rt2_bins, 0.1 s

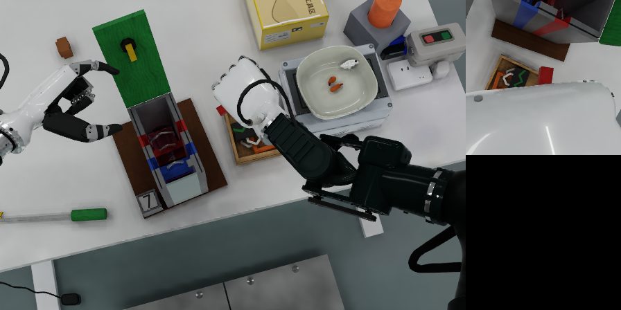R 522 -113 187, 21 25 -94, 84 44 31, 13, tips -26 127 158, -33 166 176, -33 125 126, -53 131 115, -72 137 105. L 513 71 323, -19 -93 -32, 98 -18 -6, 80, tips 27 98 193, 27 208 199, 39 130 153, 60 135 147, 81 139 140. Camera 155 -14 1118, 28 -7 -96, -25 -97 0

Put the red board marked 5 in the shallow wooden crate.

0 131 125 121 127 129 124 255 128 128 128 128 128 128 128 128 128 128 128 128 128 128 128 130 129 128 124 133 133 48 128 128 128 128 128 128 128 128 128 128 128 128 128 128 128
